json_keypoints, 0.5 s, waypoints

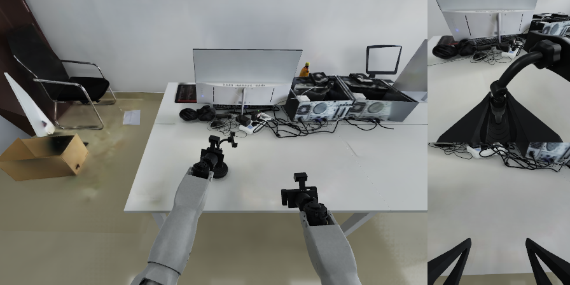R 604 -286 84, 81 -8 -58, 0 -99 14, 89. L 776 40 150, 88 -33 -33, -35 -94 0, 24. Base. Camera 159 60 802, 72 0 -70, 1 -100 1
{"right": {"points": [507.0, -276.1, 154.3, 603.9, -231.9, 76.6, 604.2, -339.9, 92.2]}, "left": {"points": [670.0, 79.5, 190.5, 768.5, 19.7, 150.4, 783.6, 60.6, 150.3]}, "base": [0.0, 0.0, 0.000]}

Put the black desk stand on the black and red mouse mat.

{"right": {"points": [507.0, -276.0, 154.4, 603.9, -231.9, 76.7, 604.2, -339.9, 92.3]}, "left": {"points": [674.3, 82.1, 207.8, 778.0, 33.2, 171.1, 784.9, 52.0, 171.1]}}
